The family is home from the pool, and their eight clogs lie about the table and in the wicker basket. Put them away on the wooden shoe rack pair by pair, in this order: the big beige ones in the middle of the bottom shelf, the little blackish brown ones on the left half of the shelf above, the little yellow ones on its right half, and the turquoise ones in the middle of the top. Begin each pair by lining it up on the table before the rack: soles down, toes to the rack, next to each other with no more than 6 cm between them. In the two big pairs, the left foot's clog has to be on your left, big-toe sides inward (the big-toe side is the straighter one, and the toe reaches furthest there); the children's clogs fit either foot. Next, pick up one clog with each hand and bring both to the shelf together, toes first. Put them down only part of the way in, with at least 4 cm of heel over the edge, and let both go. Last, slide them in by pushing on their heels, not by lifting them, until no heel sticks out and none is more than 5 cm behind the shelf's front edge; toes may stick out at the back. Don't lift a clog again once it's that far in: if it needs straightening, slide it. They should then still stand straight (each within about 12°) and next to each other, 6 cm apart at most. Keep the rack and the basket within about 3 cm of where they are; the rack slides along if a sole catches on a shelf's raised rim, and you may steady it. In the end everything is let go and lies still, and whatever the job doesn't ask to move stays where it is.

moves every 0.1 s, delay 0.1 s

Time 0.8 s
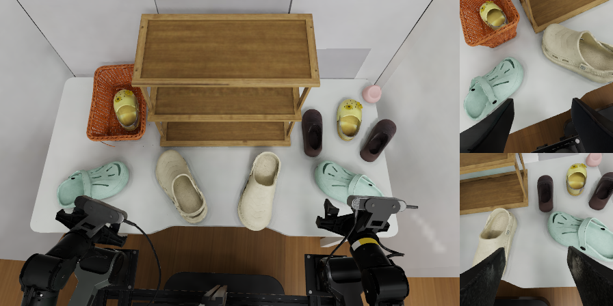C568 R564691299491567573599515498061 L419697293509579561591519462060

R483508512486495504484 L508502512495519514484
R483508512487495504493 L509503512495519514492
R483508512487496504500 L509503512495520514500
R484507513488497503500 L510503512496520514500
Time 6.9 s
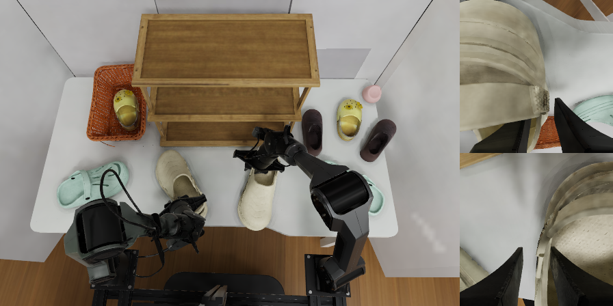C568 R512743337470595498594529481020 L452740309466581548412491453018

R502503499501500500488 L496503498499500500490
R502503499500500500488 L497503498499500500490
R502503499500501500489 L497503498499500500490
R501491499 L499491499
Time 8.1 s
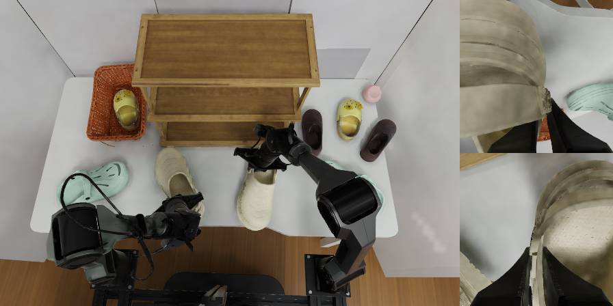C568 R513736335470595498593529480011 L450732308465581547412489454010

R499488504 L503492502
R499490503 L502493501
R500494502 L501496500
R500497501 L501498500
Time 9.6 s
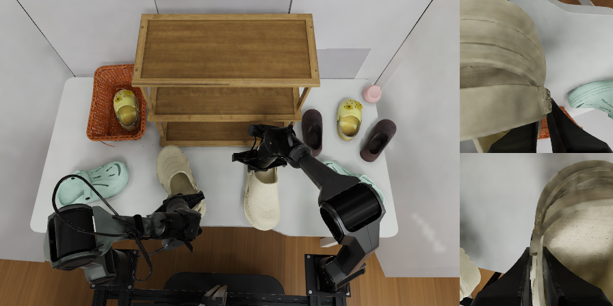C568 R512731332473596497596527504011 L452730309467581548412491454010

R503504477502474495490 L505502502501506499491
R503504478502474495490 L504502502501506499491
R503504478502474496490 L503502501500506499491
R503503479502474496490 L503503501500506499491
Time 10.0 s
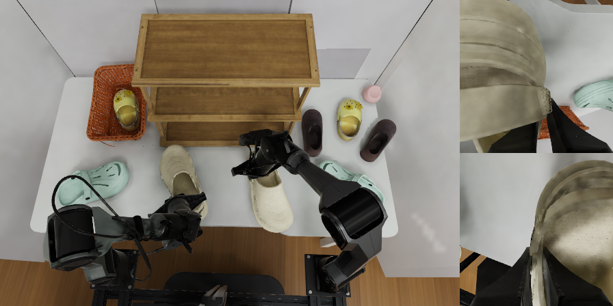C568 R513731327479597493592522531011 L453730309470582549409492458010

R503503480502473496490 L503503501500507500491
R504503481501473496490 L503503501500507500491
R504504482501473496490 L503503501500506500491
R505504482501474496490 L503503501500506500491
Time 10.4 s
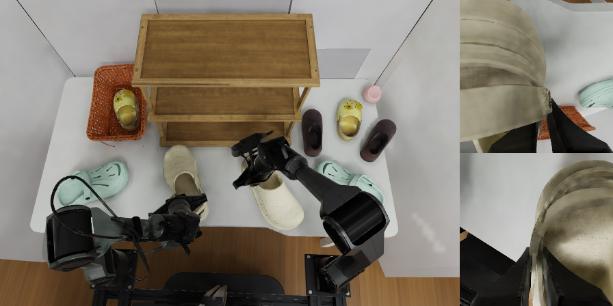C568 R513731322484598491578518559011 L454730309473582551407492463010

R505503483502474496490 L503503500500506500491
R505503484502474497490 L503503500500507500491
R505503485501473497490 L503503501500506500491
R505503485501473497490 L503503501500506500491
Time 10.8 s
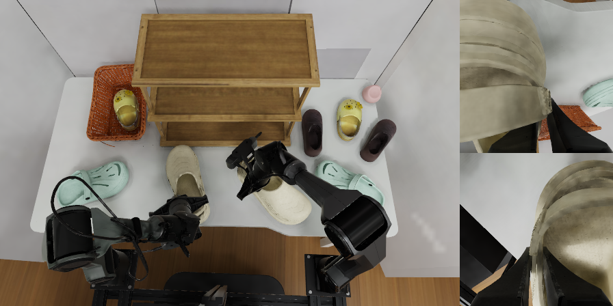C568 R514731318489599490562515577011 L455731309475582552406492467010

R505503485501473497490 L503503501500506500491
R505503485501473497490 L503503501500507500491
R505503486501473497490 L503503501500507500491
R506503487501473496490 L503503501500506500491
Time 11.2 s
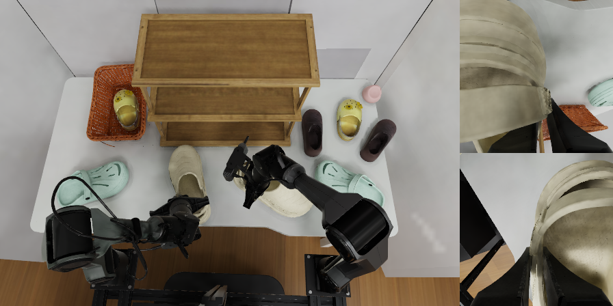C568 R514730315493599490538512592011 L456731310478582553404492472009

R506503488501474496490 L503503500500506500491
R506503488501474497490 L503503500500506500491
R506503488501473497490 L503503501500506500491
R506503488501473497490 L503503501500506500491
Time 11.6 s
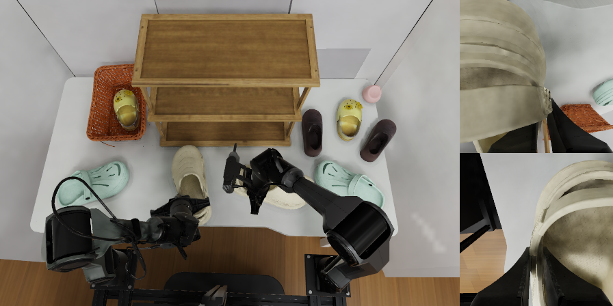C568 R515730313498600491508509599011 L457731310480582554403492476009

R506503489501473497490 L503503501500506501491
R506502489501473497490 L503503502500506501491
R506502490501473497490 L503503502500506501491
R506502490501473497490 L503504502500506501491
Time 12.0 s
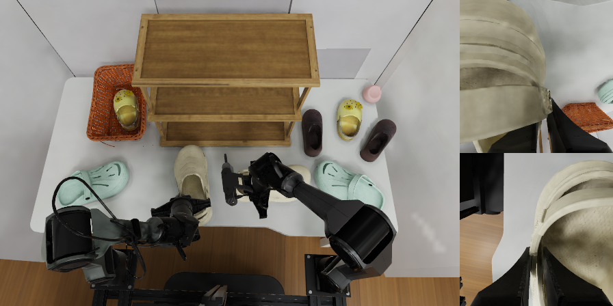C568 R516729311502600493483507598011 L458731310482582555402492480009

R505503490501474497490 L502504502500505501491
R505503491501474496490 L502504503500505501491
R505503492501473496490 L501505503500505501491
R506502493501473496490 L501505503500505502491
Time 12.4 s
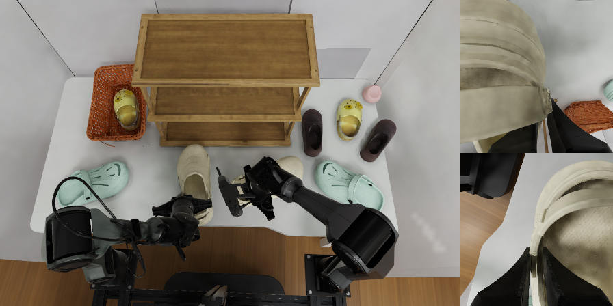C568 R516729309505600497456505590011 L459731311484581556402492484009

R506502494502473496490 L501505503500505502491
R505503494502474496490 L501505503500505502491
R505503496502474496490 L502504503500505501491
R504504498502474496490 L503504503500505501491
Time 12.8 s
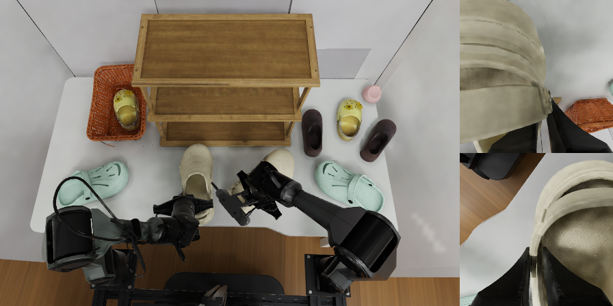C568 R517728308508600501433505574011 L460731312486581557401492488009

R503504500503473496490 L503504503500504501491
R502504501503473496490 L504503503500504500491
R502504503503473496490 L505502503500504500491
R501504505504474496490 L506502504500505499491
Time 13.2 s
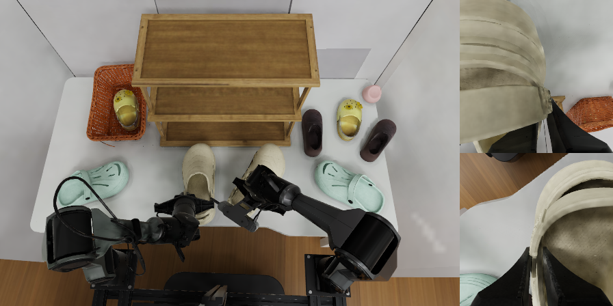C568 R518728308512599506415507553011 L462731312488581558401492491009

R500505506504474496490 L507501504500505499491
R499506506504474495490 L508501504500505498491
R498510506504474495490 L509504504501505498491
R498515506504474494490 L510507504501505497491
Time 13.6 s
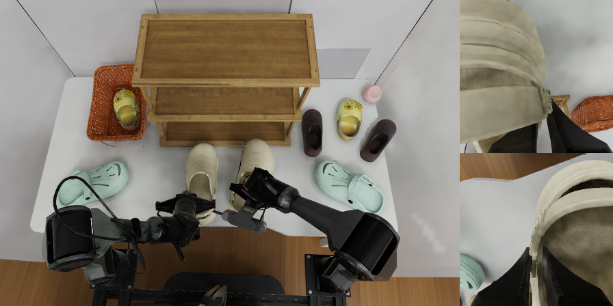C568 R517728310513598515404509525011 L463731313492580559400493496009

R499525504502481496490 L507517503500504498491
R500532501501488497490 L503527501
R500532499500494499490 L499530500
R500530499500497499490 L498529499
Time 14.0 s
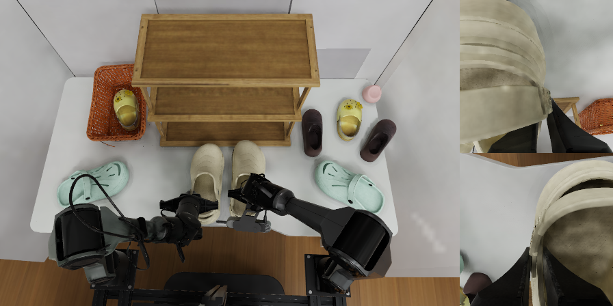C568 R517734311513597519401512510011 L466735314495580560400494499009

R500521499 L498519499
R500513498 L498512499
R500508497499499500530 L498507499499500500531
R501507497499499499530 L497506499499500501531
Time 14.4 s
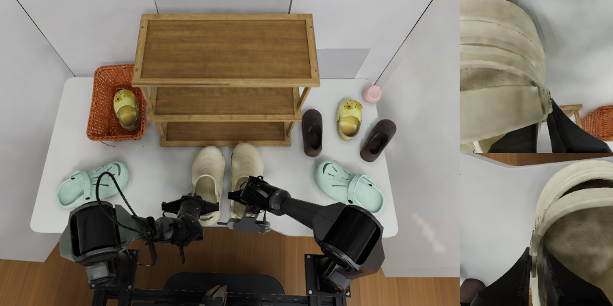C568 R517739312513597520401512509018 L466740314496580560400495499017

R501507497499499499522 L496506499499500501523
R501507496 L496506499499500501505
R500493495 L496506499
R499481494 L497505498
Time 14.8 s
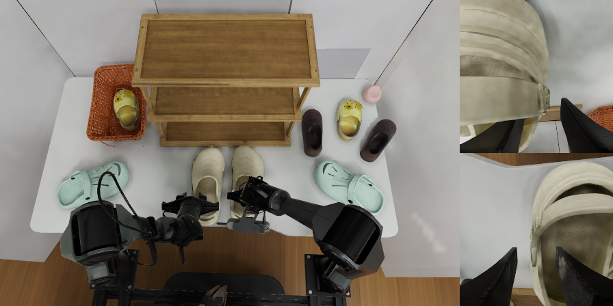C568 R516739312513597520401511509039 L466740314495580560400495499039

R499479495 L498503498
R500476496502499499500
R501477496503499499500
R501478496504499499500
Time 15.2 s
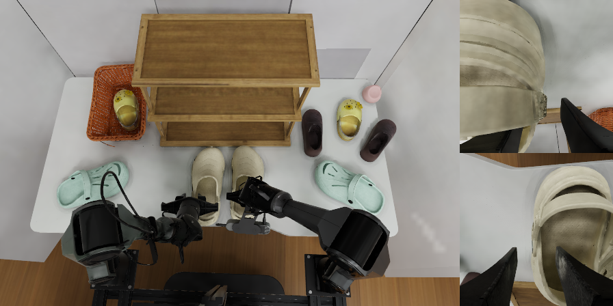C568 R516733310513597521401512507039 L465741314495580559400495499039

R502480498504499498500
R502484499504500498500
R504488501508498498500
R506492503512496498500
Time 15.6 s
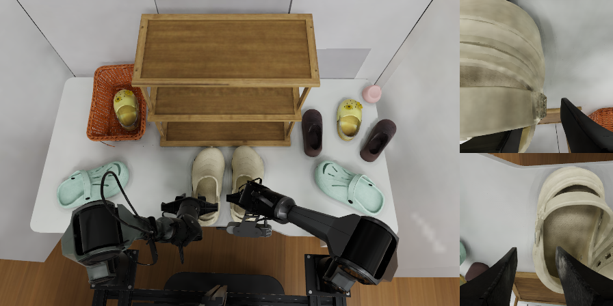C568 R516729309514596526401513506039 L465741314495580559400495499039

R508495503512496498500
R507497503514495500500
R505497504516493501500
R504496503518490503500
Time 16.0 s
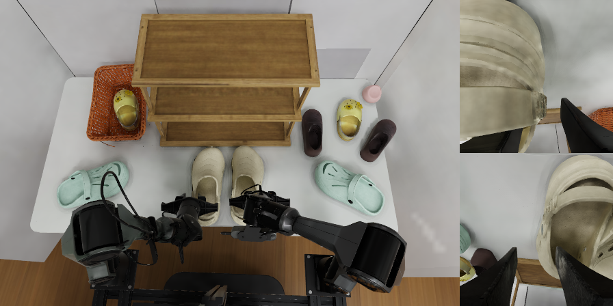C568 R519727310515591539401515503039 L465741314495580559400495499039

R504496503518489504500
R502497503513492503500
R500497502507496502500
R499497502503499501500
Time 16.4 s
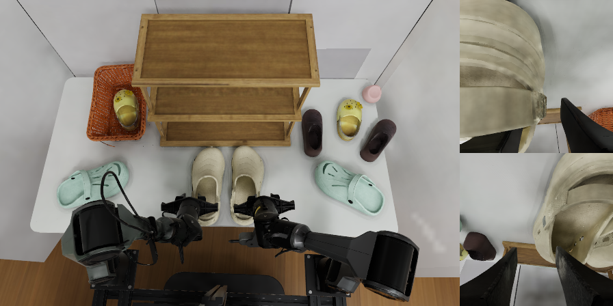C568 R520727311507583556401512495039 L465741314495580559400495499039

R500498500
hold
hold
hold
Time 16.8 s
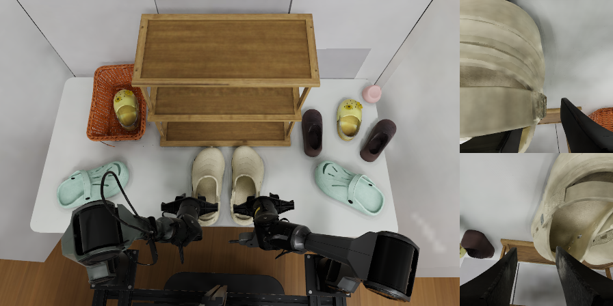C568 R519726311506582557401511494039 L465741314495580559400495499039

hold
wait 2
R497514505499503500500
R492527509499506499500
R489532509499507500500
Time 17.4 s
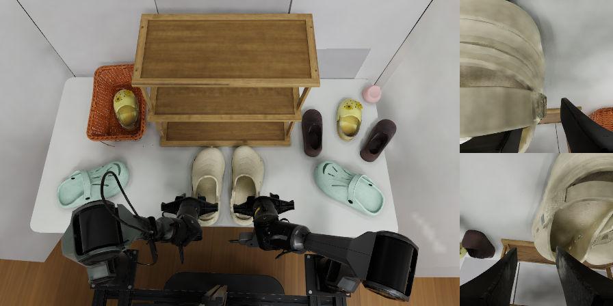C568 R520728311508582557401512496039 L465741314495580559400495499039

R491530509499505501500
R493528509500502502500
R496525509
R498523507
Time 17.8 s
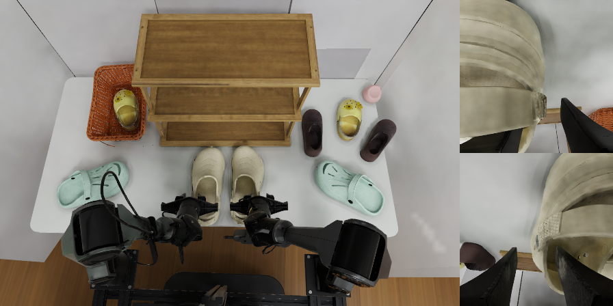C568 R518738314511582556401513500039 L465741314495580559400495499039

R500516504
R501510502
R501506500499501500460 L500500500500500500460
R501505500499501500460 L500500500500500500460
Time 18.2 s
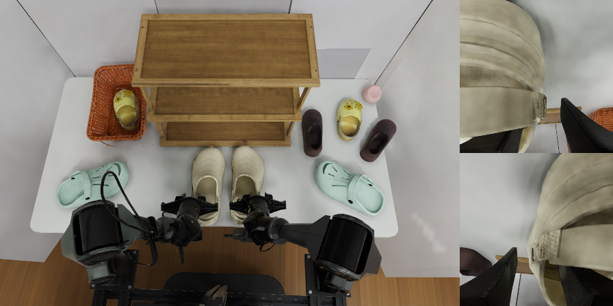C568 R517742315510582557401512500024 L465741314495580559400495499025

R501504500499501500476 L500500500500500500475
R501504500499500500489 L500500500500500500490
R501504500499500500489 L501500500500500500490
R501504499499500500489 L501500500500500500490
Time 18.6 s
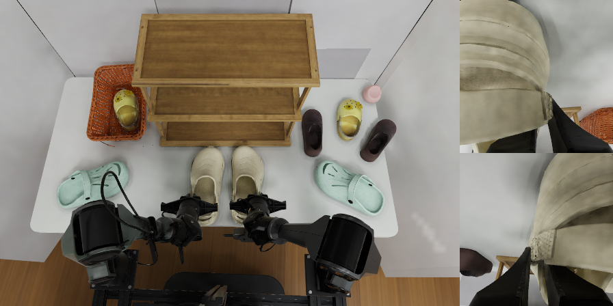C568 R517742315510582557401511501012 L465741314495580559400494499011

R501493499 L501490500
R501483499 L501480500
R501474499 L501471501
R499466500 L502465503
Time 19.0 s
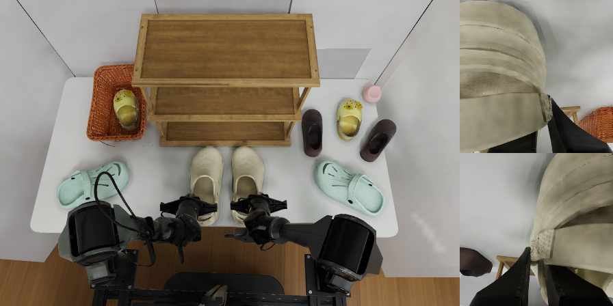C568 R518741314510583555401513500012 L464739313495581558400494499010

R497471504 L502473503
R497479505 L502482503
R497486504 L502490502
R497488504502502502490 L503492502
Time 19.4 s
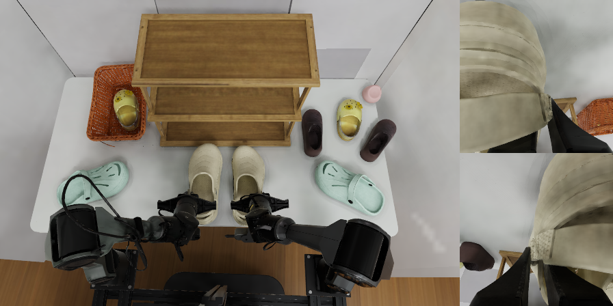C568 R519736314511583554401513499012 L464734313494581558400493499010

R496487504502502502490 L504492503
R496487504502501502490 L504492503
R497490503 L504493502
R499495502 L503495501
